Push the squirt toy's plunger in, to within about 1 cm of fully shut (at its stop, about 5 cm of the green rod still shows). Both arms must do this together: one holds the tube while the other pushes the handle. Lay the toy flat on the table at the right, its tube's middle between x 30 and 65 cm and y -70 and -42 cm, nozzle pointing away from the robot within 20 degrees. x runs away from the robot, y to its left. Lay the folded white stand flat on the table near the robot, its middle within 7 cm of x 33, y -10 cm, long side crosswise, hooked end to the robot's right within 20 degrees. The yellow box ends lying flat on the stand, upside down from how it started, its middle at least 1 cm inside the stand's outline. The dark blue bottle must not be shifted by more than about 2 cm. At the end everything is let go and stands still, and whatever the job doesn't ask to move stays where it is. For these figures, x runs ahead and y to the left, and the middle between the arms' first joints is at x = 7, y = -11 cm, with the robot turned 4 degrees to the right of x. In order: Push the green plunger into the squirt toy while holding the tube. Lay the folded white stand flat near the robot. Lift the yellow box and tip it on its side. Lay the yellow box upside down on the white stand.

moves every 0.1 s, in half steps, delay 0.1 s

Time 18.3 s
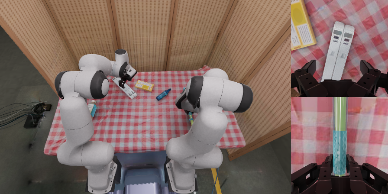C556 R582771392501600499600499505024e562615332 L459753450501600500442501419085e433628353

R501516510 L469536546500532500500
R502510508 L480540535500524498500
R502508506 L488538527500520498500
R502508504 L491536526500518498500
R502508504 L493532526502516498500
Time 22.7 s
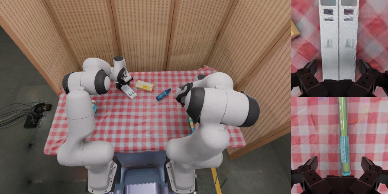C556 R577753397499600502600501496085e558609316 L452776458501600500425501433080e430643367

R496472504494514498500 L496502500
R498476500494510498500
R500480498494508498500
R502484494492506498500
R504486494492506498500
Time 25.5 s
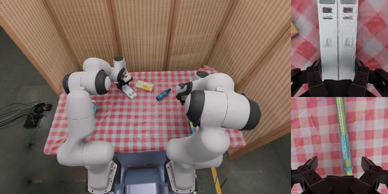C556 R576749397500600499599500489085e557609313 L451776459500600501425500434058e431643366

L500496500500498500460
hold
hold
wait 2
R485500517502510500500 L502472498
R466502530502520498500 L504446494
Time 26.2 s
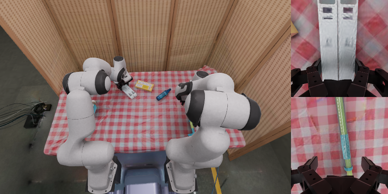C556 R576749397500600499599500489085e557609313 L451776459500600501425500433058e431643366

R451504543502528498500 L507420486
R439504553502532500500 L510400473498498500490
R437506558500534500500 L512392461
R451506547500526500500 L510416461494496500490
R451506547500528500500 L520436439494490498490
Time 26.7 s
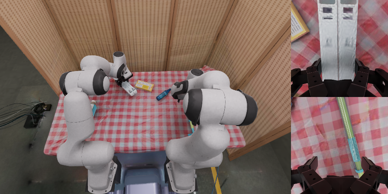C556 R569749402501600499596499474085e556609316 L452763459499600503426501433058e431636361

R449506547500530500500 L529454422494482496490
R443506551500534500500 L538462404494478496490
R451504543500526500500 L531470420496482496490
R451504543500526500500 L533478416498482496490
R449504545500528500500 L535486414500478496490
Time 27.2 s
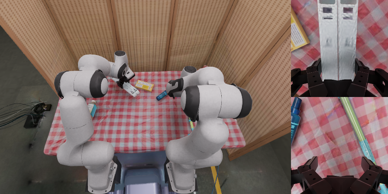C556 R561750409501600499591499458085e555610321 L457756448498600500432499426058e432628353

R445504549500532500500 L540494404500474496490
R452504541500526500500 L535496418500478496490
R450504541498526502500 L535496416500478496490
R449504543498528502500 L535494414500476496490
R443502549498532500500 L537494406500472496490
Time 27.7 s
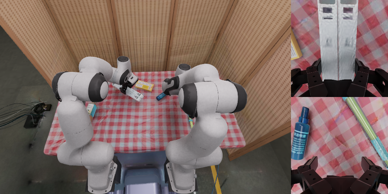C556 R554751415501600500583500444085e554612326 L462756434498600500443499418058e435622345

R450502541498526500500 L532492424500478496490
R448502541496528500500 L535492420502478496490
R446502541496530500500 L535492418502476496490
R443502545496532500500 L539494408502472496490
R452500537496526500500 L532494424500478496490
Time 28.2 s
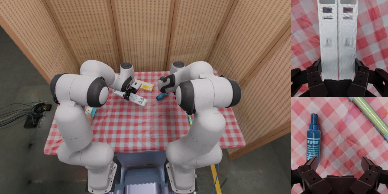C556 R546752422500600501572501431085e552614332 L468757420498600500456499410058e437618338

R450500537496526500500 L535492420500478496490
R448500539496530500500 L535492418502476496490
R441500545496532500500 L539494410502472496490
R450500537496526500500 L532494426502478496490
R448500539496526500500 L533494422500478496490
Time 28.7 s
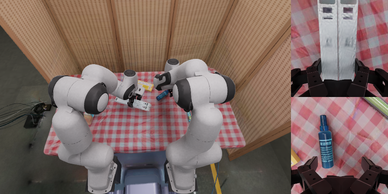C556 R538752428500600501559501419085e550616337 L475757406498600500469499405058e439615331

R448502541496530500500 L535494420502476496490
R443500545496532500500 L537494412502472496490
R452500537496526500500 L532494428502478496490
R450500539496526500500 L532494424500478498490
R448500541496530500500 L533494422500476498490
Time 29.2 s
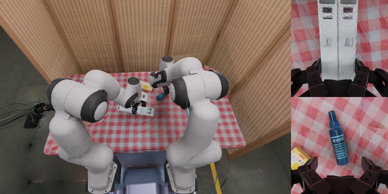C556 R530753434499600501545501411085e548619342 L481758392498600500483499401058e440612324

R443500545496534500500 L539494414502472496490
R452498537496526498500 L532494430502478496490
R450498541496528498500 L532508430502480496490
R447500545496530498500 L532524432502478498490
R443498549496534498500 L534538428500476498490
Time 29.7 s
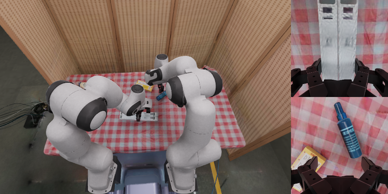C556 R521754440499600501530501405085e544623346 L486759379498600500497500400058e442611319

R433500558496540498500 L529560446500482498490
R422502566496546500500 L524578469500490498490
R435500554496536500500 L517570489
R431502558496538500500 L512562499
R426502560496542500500 L510550505
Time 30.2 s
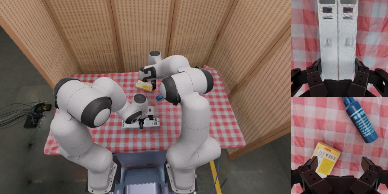C556 R511755449500600501508501400085e540628352 L490768370499600501506501400058e445613323

R437500550496536500500 L513534511
R429504554498538502500 L515526511
R423510558498542502500 L515522511
R435508550496536502500 L515518511
R437520544496532502500 L514516509
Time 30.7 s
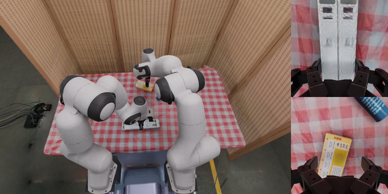C556 R502757457500600501486501401085e534635358 L489773370499600500507500400058e447615329

R446528539496528502500 L512514509
R450532535496526502500 L510512509
R454530531498522502500 L510512509
R458520528498518502500 L510512507
R465514522498514502500 L510510507500502498527
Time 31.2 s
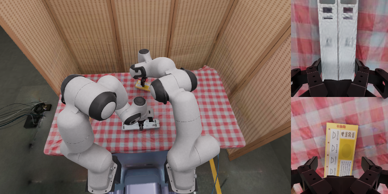C556 R495764463501600500472500404085e530644363 L489774370499600500507500400058e447616330

R469510516498510502500 L510510507500502498527
R473508512498510502500 L508510504500502500527
R475506511498508504500 L508510504500502500520
R475506509498508504500 L506510502500500500512
R475506511498508504500 L506508502
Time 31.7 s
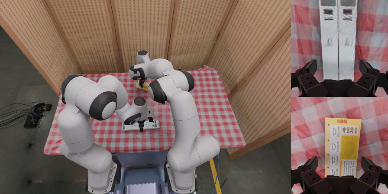C556 R494768464501600500468500405085e528648365 L490774370499600500506500400084e448616330

R475504511500506502500 L502506500
R475498511500506502500 L502504500
R477494511500506502500
R477490511
R477488511
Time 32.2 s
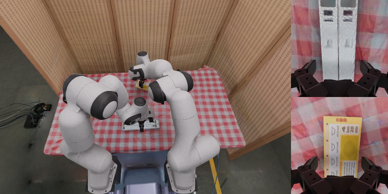C556 R493770464501600499467500406085e528649366 L490775370499600500507500400085e448617331

R479488509
R482490507
R488494501
R496498500
hold
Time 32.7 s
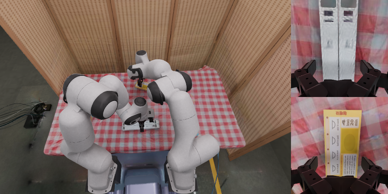C556 R490769465500600500465500406085e526650366 L490775370499600500507500400085e449617331

hold
hold
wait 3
R494510502 L496490498
R488520503 L494480494
R486532503 L492458494
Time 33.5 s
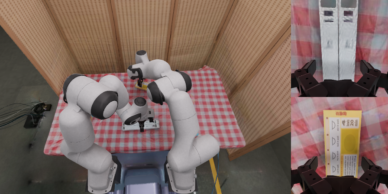C556 R491769465500600499465499406085e526651366 L490775370499600500507500400085e448617331

R486536501 L492440494
R488530501 L486440493
R490524503 L480438493
R490516505 L474444491
R492512508 L475450489
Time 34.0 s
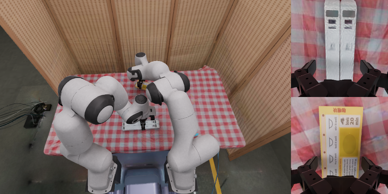C556 R490774465501600498465498406085e525654367 L493768371501600501508501400085e446614326

R492512508 L475456489
R492510508 L477462489
R492510506 L477466489
R494508502 L479468489
R494506500 L481470489
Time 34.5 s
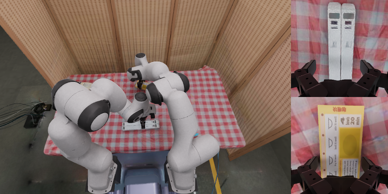C556 R490776465501600497465498406085e525655368 L493763371500600502508501400085e444611319

R494504500 L481470489
R494504500506500504500 L481476489
R494504500506500504500 L481482487
R494504500506500504500 L481488487
R494504500 L481490485
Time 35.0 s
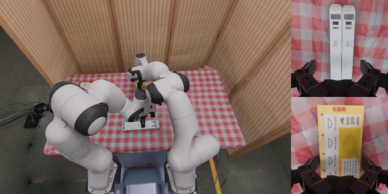C556 R490776464501600497465498406085e525655368 L493760372500600502508502400085e443610316

R496504500 L481492485
R496504498 L481492485
R496500496 L483492489
R498498496 L486492493
R500494496 L492494498
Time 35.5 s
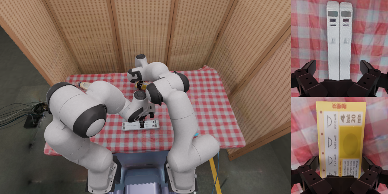C556 R489777465500600500465500406085e525655368 L491759370500600500507500400085e442610314

R502492498 L498496498
R504492498
R502492498
R502494496 L502504500
R500498496 L502504502
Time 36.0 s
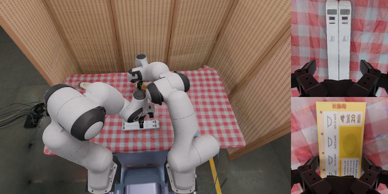C556 R489777465499600500465500406085e525654368 L490758370499600501506501400085e441609312

L502504502
L502504502
L502504502
L502504502
L502504502
R500498500 L502504502
R500496500 L502504502
R500496500500500498460 L502502502
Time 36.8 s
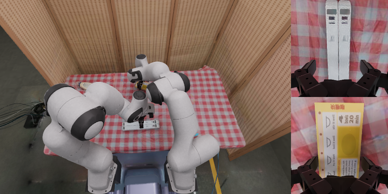C556 R489777464499600500465499406085e525654368 L490758370499600500506500400085e441609312

R500496500500500498460 L504500504
R502498500498500498460 L504500504
R502498500498500498460 L504500504
R502500500498500498460 L504500504
R502500500498500498460 L504500504
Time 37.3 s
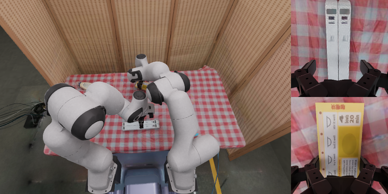C556 R489776464499600500465499406069e525654367 L490759370499600500507500400085e441610313

R502500500498500498460
hold
hold
hold
hold
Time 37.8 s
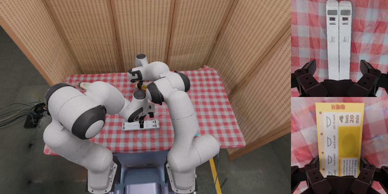C556 R489776464499600499465499406069e526654367 L490759370499600500507500400085e442610313

R502476502502498504490 L502492504500500492500
R502452500503498510490 L505486510501500482500
R506424494505496518490 L507478514501502474500
R511404483505494526490 L505474514504502470500
R514394471504492530490 L503470510504502470500
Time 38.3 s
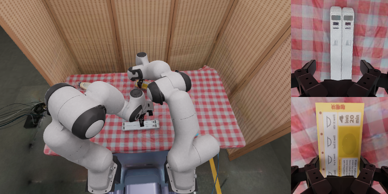C556 R489771465496600500465499406069e527651366 L492758373509600499508499400085e441610313

R514418471505492524490 L502474502505504478500
R518426459506492528490 L504468500505504476500
R521432447508490535490 L506464502506504472500
R523438445508492537490 L508462504506504470500
R536438436510490539490 L512458509506504466500
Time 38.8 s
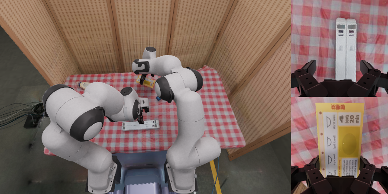C556 R492756461480598499469493405069e537639361 L493754376525597501508499400085e440609311

R544436428512490543490 L518454509506504462500
R540448436514492535490 L520458505504504464500
R546450431514494535490 L526454507504506462500
R546452427516494537490 L527452510502506458500
R538460436514494531490 L528454508502506462500
